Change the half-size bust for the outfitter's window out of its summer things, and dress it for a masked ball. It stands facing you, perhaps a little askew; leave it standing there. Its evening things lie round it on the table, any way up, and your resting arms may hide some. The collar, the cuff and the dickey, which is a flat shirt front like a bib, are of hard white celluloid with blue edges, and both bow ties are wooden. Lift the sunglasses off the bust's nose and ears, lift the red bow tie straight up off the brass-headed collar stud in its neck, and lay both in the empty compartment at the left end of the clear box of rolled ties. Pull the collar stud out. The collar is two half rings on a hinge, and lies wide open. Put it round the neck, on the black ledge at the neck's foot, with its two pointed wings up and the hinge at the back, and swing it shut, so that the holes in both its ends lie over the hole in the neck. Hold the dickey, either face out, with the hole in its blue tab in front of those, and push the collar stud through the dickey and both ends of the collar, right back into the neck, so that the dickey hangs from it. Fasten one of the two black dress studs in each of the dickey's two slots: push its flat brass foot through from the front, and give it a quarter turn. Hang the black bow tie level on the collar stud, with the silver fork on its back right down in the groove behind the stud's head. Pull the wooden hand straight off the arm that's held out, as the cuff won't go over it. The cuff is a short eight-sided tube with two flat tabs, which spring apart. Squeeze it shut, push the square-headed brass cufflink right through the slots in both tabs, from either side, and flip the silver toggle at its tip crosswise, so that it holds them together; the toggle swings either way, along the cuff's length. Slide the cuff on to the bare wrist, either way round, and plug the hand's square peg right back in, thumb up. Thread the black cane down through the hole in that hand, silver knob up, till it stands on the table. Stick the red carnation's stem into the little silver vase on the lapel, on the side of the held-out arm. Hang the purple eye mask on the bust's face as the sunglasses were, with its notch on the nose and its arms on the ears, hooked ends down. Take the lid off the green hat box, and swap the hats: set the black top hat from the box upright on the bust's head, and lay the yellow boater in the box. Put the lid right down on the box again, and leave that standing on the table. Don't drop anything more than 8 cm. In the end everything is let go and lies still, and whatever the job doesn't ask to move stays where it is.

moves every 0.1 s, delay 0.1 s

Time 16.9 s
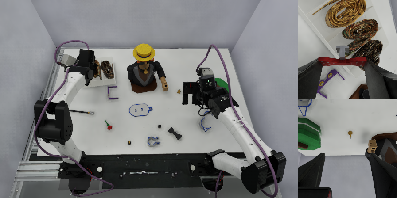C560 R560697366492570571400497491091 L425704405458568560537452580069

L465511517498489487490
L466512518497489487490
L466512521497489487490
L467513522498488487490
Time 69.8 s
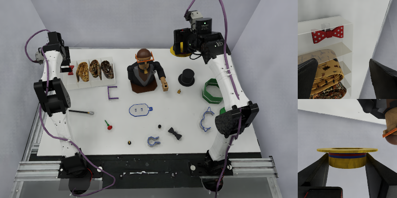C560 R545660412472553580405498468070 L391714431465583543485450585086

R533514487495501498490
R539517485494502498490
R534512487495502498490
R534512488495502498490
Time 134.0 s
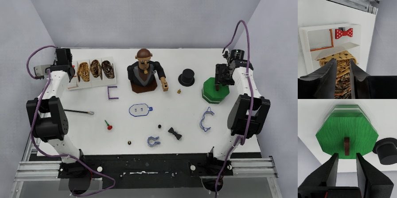C560 R602711396505587550400501508036 L397702406441565548486433573021

L500505501
L500504501
L500504501
L500504501
L500504501
L500504501
L500504501
R498499496498501500500 L500504501
R496498492497502500500 L500504501
R493497486496504501500 L500503501
R490494482496505502500
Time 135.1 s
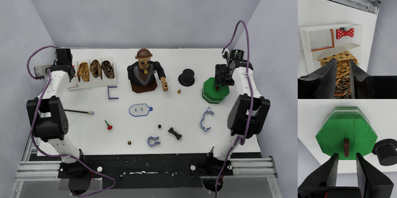C560 R601711395505588548400501508036 L397703406441566547486434574021

R485494471495509502500
R481495462493511503500
R477503455491513503491
R477509454491514503491
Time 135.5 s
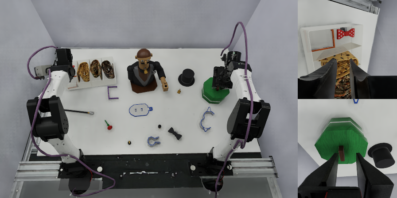C560 R596710388506590544401500513035 L397704406441566547486434574021

R482512461492513503493
R483517463492513502492
R485517466492513502493
R486518468493512501495
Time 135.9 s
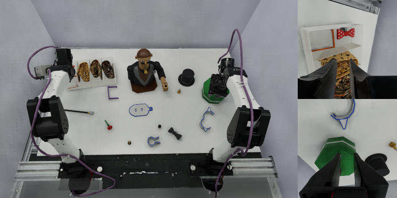C560 R590713376507593536403499522023 L397704406441566547486434574021

R488518472494511501500
R491517477495510501500
R493516481496509500500
R494514486497507500500
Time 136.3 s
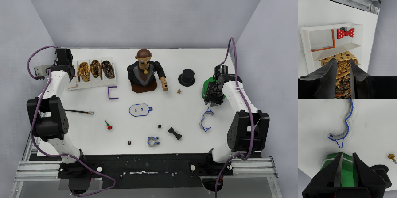C560 R585719367508595529405499530020 L397704406441566547486434574021

R496510490499506500500
R497508493500505500500
R498506495501504499500
R498507496500504499500
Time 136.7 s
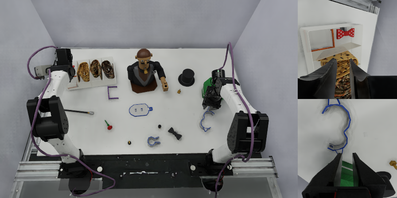C560 R583722364508596525406499534020 L397704407441566548486434574021

R498507495500503499500
R499508495500503499500
R500507495500503499500
R500504498
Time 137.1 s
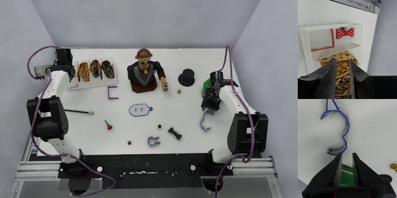C560 R582724362509597524406500535020 L397704407441566548486434574021

hold
hold
hold
hold
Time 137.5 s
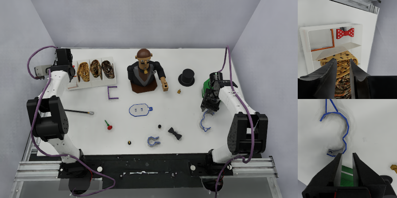C560 R582724362509597524407500536020 L397704407441566548486434574021

hold
hold
hold
R501504501
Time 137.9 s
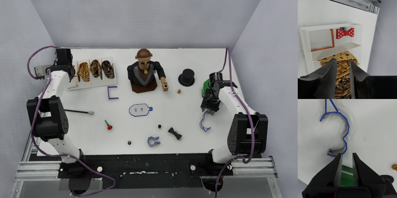C560 R582725362510596525407500537020 L397704407441566548486434574021

R501508502
R501514503
R502518505
R501516504
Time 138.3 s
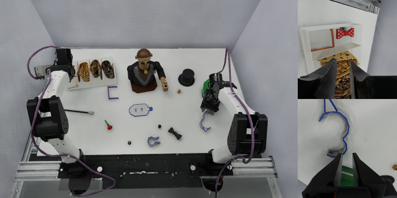C560 R582726362510596526407500537020 L397704407441566548486434574021

R502518504
R502517503
R502517502
R502517502
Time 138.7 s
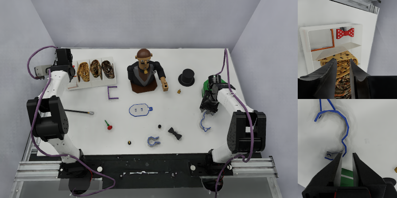C560 R582730363510596526407500537020 L397704407441566548486434574022

R502516502
R502516501
R502516500
R502513500
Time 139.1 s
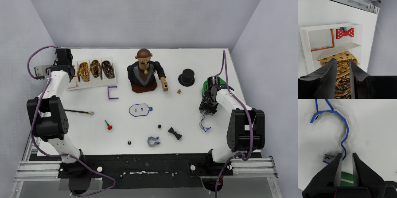C560 R582733363510596526407500537020 L397704407441566548486434574022

R502510500
R501507499
R501507498
R501507497497500500500
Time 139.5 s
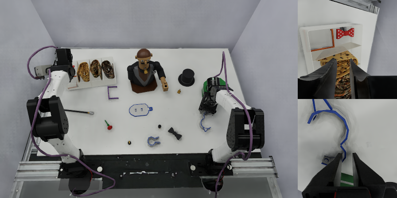C560 R583734363510596527407499537020 L397704407441566548486434574022

R501506498497500500500
R502506498497500500500
R502506498497500500480
R501505499497500500480
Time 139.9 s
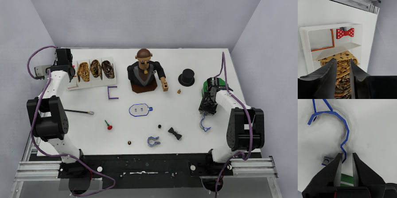C560 R583735363510596526407500537016 L397704407441566548486434574022

R501503499498500500489
R501502499
R501502499
R501502499
